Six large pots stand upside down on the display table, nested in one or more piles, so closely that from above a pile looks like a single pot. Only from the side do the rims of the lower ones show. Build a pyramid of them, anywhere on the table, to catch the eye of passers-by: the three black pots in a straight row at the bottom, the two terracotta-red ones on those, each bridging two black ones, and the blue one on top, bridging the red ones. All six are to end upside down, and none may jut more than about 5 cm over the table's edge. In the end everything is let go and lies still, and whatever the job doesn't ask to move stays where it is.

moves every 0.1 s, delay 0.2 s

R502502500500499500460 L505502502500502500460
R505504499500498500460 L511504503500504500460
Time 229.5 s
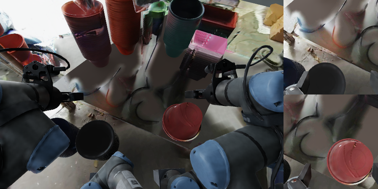C561 R564619318497589546600500506088 L432617312495588547600502507088

R512510498500496499460 L526510508501510501460
R517515497501495498460 L537515511502514502460
R523521497501492497460 L553522516503520502460
R526524496501490497460 L560525518503523502460
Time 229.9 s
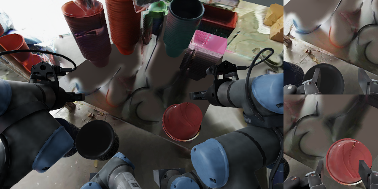C561 R566622318497589546600499509051 L437619314498588548600502500052

R529526496501489497468 L565528519503526502462
R529528496501490497485 L565528519502527503477
R529529496501490497493 L565529519502527503492
R529530495501489497500 L565530519503527503500
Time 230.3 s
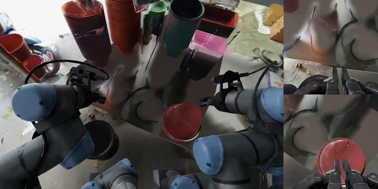C561 R576630316494588546598495521004 L459629321510586550595506471005

R529530495501488497500 L564532519503527503500
R528531496501488497500 L564532519503528502500
R528532496501489497500 L564533518502529503500
R528533496502489497500 L563534518503529503500
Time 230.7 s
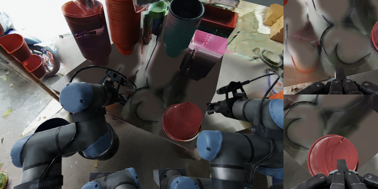C561 R587641315491588547593491535000 L483640328524585547579511440000

R528534496502488497500 L563535517503530503500
R528534496501487496500 L562535518503530502500
R528536495501487496500 L562536517503531503500
R527536495501488496500 L561536518503531503500
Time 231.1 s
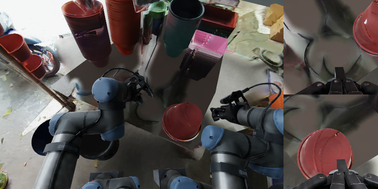C561 R597653313488587547587486548000 L506653334537585538551515416000

R527538496501488497500 L560538517503532503500
R526538496501487497500 L559538517503532503500
R526539496501487497500 L557539515504532503500
R524539496502487496500 L556539515504532503500
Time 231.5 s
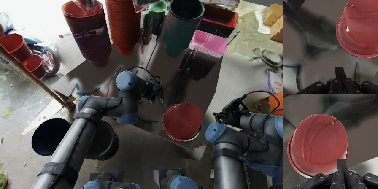C561 R607667312484587546577482561000 L528666341547585524513520403000

R523539496502487496500 L553540515503532503500
R523540496502487496500 L551540514503531503500
R520535497501489497500 L543536512503527502500
R517531497501490498500 L537531509503524502500
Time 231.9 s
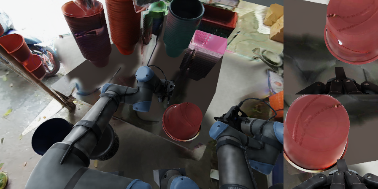C561 R617683310480587545563476574000 L551683347550587506468524408000

R510520498500493498500 L524521506501517501500
R507513499500496499500 L516514504501511501500
R503505500 L506506502500504500500
R502503500 L504502501
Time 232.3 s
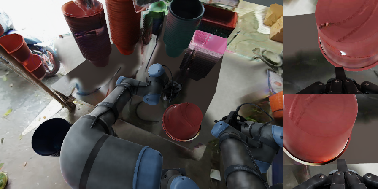C561 R621691309478588543555475579000 L560691350548587497448526419000

hold
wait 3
R498506499 L498506498
R495512497 L495512496
R492527496 L495527494
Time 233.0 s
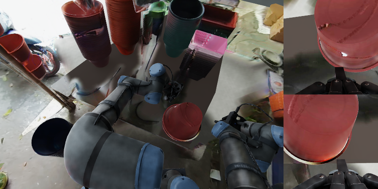C561 R622692309478588543555474580000 L562692350548587495446526420000

R491538497 L496537495
R491546500500499500500 L499546494
R491546501 L501546494
R490542503 L505542493
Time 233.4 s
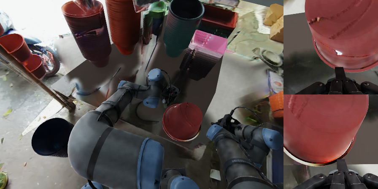C561 R620702308478587543555474580000 L560703348548587496446526420000

R489538504 L508537493
R489525506 L510524493
R489515506 L510515493
R491505505 L508505494
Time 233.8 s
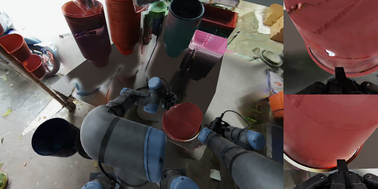C561 R616717310478587543554474580000 L562717346548587495446526420000

R492502504 L506502495
R495500503 L504500496
R496500502 L504500497
R498500501 L502500499
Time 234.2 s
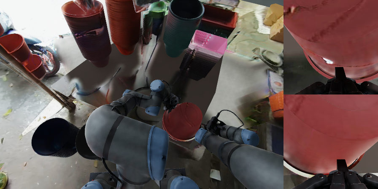C561 R613719312478587543554474580000 L565719344548587495446526420000

hold
hold
hold
L500500500
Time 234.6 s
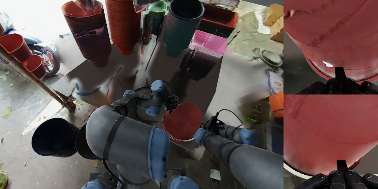C561 R613719312478587543554474580000 L566719343548587495446526420000

R498500500 L501500499
hold
R498500501 L502500498
L501500499
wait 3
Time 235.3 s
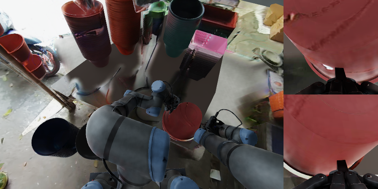C561 R612719312478587543554474580000 L566719343548587496446526420000

hold
R499500501 L501501499
hold
R498500501 L502500498
L502500498
L501500498
L501500498
L501500498
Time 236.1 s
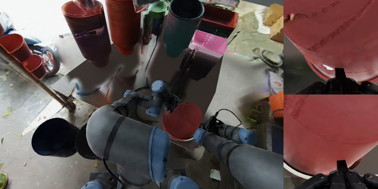C561 R612719313478588543554474580000 L566719343548588496446526420000

L501500498
L501500498
L501500498
L501500498
R498495501 L502495498
R497490501 L502490498
R496477502 L501477499
R495468503 L500467500
R493451504 L498450500
R492441504 L497441500
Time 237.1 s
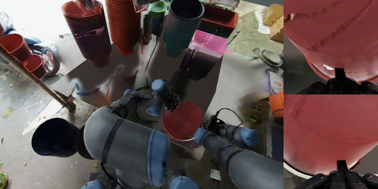C561 R611715312478588543554474580000 L566715343548588496446525420000

R491431505 L496431501
R490430505 L495430502
R485430506501501500500 L491430503500502500500
R481432507 L487432505
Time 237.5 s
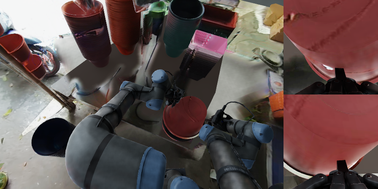C561 R609694313478588543554475580000 L564694344548588496446525420000

R477443508 L483444506
R476453509500501501500 L482454507500502499500
R480470507 L486470505
R485480505 L491479503
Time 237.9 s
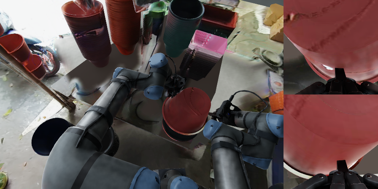C561 R603671315479588543555474579000 L558671347547588495445525421000

R492491503 L498491500
R495495502 L501494499
R498498501 L503498498
R498498501 L503498498
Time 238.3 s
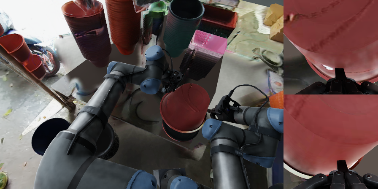C561 R598665317480588543556475579000 L554665349547588495444525421000

R498498501 L503498498
R498498501 L503498498
R498498501 L503499498
R498498501 L503499498
R494494503 L499495499
R489490504 L495491501
R475482509501501500500 L482482507500502499500
R465477511501502500500 L473476511500503499500
R447477517501503500500 L456476518500504499500
R437481520501503501500 L447481521500504499500
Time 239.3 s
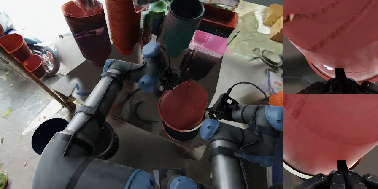C561 R591660319481588544558474578000 L547660351547588494442525422000

R429493522501504501500 L439492525500504499500
R430502522501504501500 L440501525500505499500
R433518520500504500500 L444519523499505499500
R437527519 L448530521499504499500
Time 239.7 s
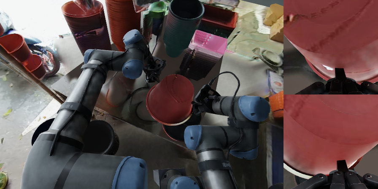C561 R571656325483588545561474575000 L528656359547588492439526425000

R446543516500502501500 L456545517499503499500
R452551515501502501500 L461553515499503499500
R462560512 L470562511
R467563511501502500500 L475566510499502500500
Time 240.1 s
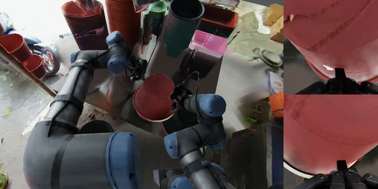C561 R550668331484588545564474572000 L509668368547588490436526428000

R475566509 L482569506
R478567507 L485571505499502500500
R483568506 L490572502
R485569505500501501500 L493573501
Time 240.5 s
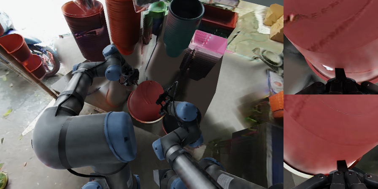C561 R539693335486588546566474571000 L499692372546588489434526429000

R489566504 L496568500
R490561504 L497564499
R492546504 L499549498
R493535503 L499539497
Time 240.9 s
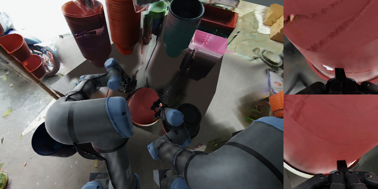C561 R535718336486588546567474570000 L495717374546588489434526430000

R495520503 L501524497
R495514503 L501519497
R496507504 L502511497499501499500
R496506503 L502509497
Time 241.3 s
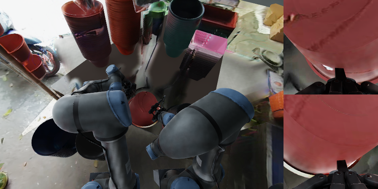C561 R534731336486588545567474570000 L494730374546588489434525430000

R496502503 L503505497
R496499503 L503503497
R496497503 L503501498
R497497503 L503501497
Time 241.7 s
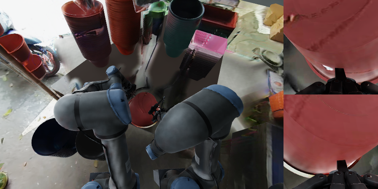C561 R534734336486588545567474570000 L494733374546588488433525430000

R497497503 L503501497
R497497504 L503501497
R497497504 L503501497
R497497503 L503501497
R497497503 L503501497
R497497503 L503501497
R499497501 L501501499
R501497499 L499501501
R504497496 L497501504
R507498494 L494499507
R510495492 L490496509
R511492491 L488493510
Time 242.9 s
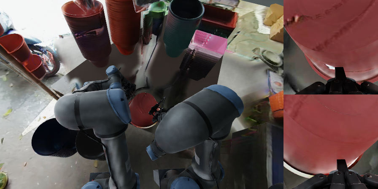C561 R534733335486588546567474570000 L493733375547588487433525430000

R509479493 L493480506
R507469496 L499470502
R514450497501498500500 L510450495501498499500
R523441495502497499500 L517440492502497499500
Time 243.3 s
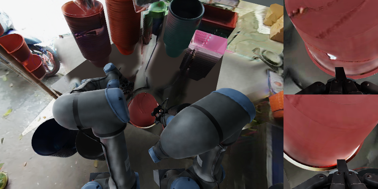C561 R538728332486588546567474570000 L490729377547587487433525430000

R541438492503494498500 L530437484503494498500
R552445490503493498500 L538444479503493498500
R566457487503491497500 L549456473504490497500
R571465486504490497500 L553464471504490497500
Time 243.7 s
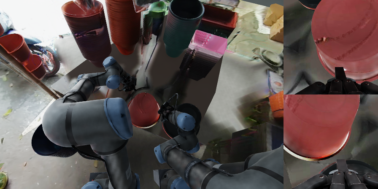C561 R548708330485587547562472573000 L497709373548587491437528427000

R577477485505489497500 L558477468505489496500
R579482486505489497500 L559482467505489497500
R580490485505489497500 L560489465505488497500
R580493486505488497500 L560491464505489497500
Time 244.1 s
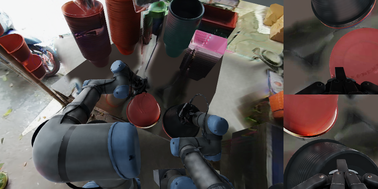C561 R575696325482585549551466579000 L517697363552585503449534421000

R580498486505488498500 L560496463505489497500
R579499487505489498500 L561498463505489498500
R569505488504491498500 L553504468504490498500
R558509490504492498500 L545508473504492498500
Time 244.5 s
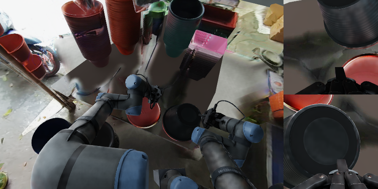C561 R604694320477583552538459583000 L539694349554583516462541417000

R535513494502495499500 L527513483502495499500
R520514496501497500500 L516514490501497500500
R505510499 L505510497
R503504500 L502504498
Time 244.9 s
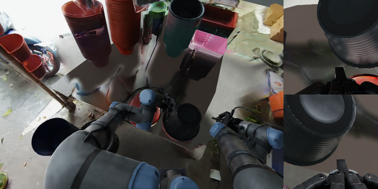C561 R623697317474581553529455584000 L554697341553581525470545416000

L500500500
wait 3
R500506500 L500506500
R499512500 L500512499
R497526500 L502526498
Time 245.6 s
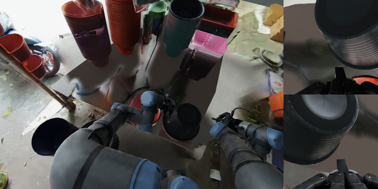C561 R624699316473581552529455584000 L555699340553581525471545416000

R495535500 L504535498
R492543501 L507542497
R490543502 L509543496
R487536504 L513536494
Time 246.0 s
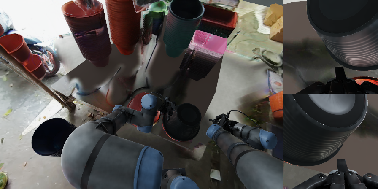C561 R623709317473581553529455584000 L556709340553581525471545416000

R485528504 L515528494
R486515504 L514515495
R487508503 L512508496
R491502503 L510502496
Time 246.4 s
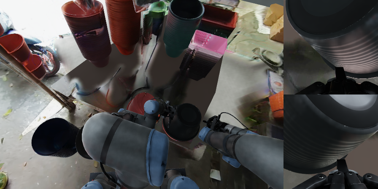C561 R618721318473581553529455584000 L560721338553581525471545416000

R492501502 L508501497
R495501501 L505500498
R496501500 L504500499
R497500500 L503500499
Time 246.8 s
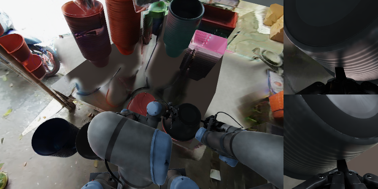C561 R615722319474581553529455584000 L563722337553581525471545416000

R497500500 L503500498
R497500500 L503500498
R497500500 L503500498
R497500500 L503500498
R497500500 L503500498
R497500500 L503500498
R497500500 L503500498
R497495500 L503495498
R497490501 L503490499
R498477502 L504476500
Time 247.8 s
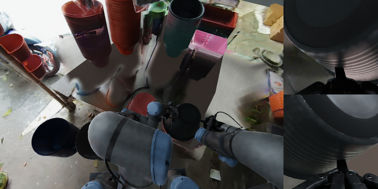C561 R615722319474581553529455584000 L563722337552581525471545416000

R500467504 L506465501
R501449505 L507448502
R502439507 L508438503
R504430509 L510430506
